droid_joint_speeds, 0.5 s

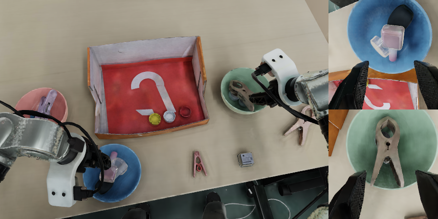R joints -71 -70 50 26 52 62 41, 355 -261 99, 40 24 -88, 42 -91 -5, 53. L joints -80 74 -65 2 -2 -72 -75, 224 132 118, -5 -25 -97, 22 94 -26, 50. Camera 90 3 665, 41 -4 -91, -11 -99 0

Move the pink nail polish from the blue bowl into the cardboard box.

[0.00, 0.00, 0.00, 0.00, 0.00, 0.00, 0.00, 0.34, 0.12, -0.42, -0.21, 0.25, 0.10, 0.09, -0.12, 0.34]
